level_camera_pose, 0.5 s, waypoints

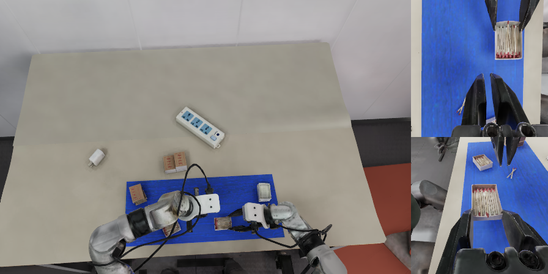R 85 969 192, -88 47 -6, -6 1 100, 32. L 7 940 214, 47 88 9, 8 6 -100, 7. Camera 1020, 1 90 44, 100 -1 0
R521742298412547494494501600032 L502735303547588509508506400007

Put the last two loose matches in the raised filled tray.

R521742298412547495495502600031 L488740312543590498481507402007
